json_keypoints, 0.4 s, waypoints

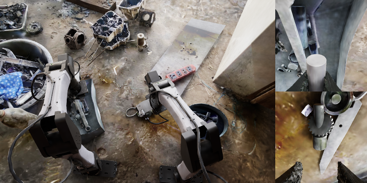R 300 -59 80, 1 0 -100, 83 55 1, 42. L 309 306 123, -3 -1 -100, 40 -92 -1, 17. Camera 48 15 865, 39 2 -92, 8 -100 1
{"right": {"points": [299.0, -59.3, 199.5, 274.3, -76.3, 79.3, 325.8, -42.2, 79.8]}, "left": {"points": [312.2, 306.5, 243.0, 316.2, 289.2, 122.9, 301.7, 322.7, 123.2]}}

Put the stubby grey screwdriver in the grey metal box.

{"right": {"points": [301.5, -60.9, 150.5, 275.3, -79.7, 30.7, 327.3, -44.6, 30.2]}, "left": {"points": [313.1, 307.2, 182.7, 315.5, 297.7, 62.7, 307.5, 316.0, 62.7]}}
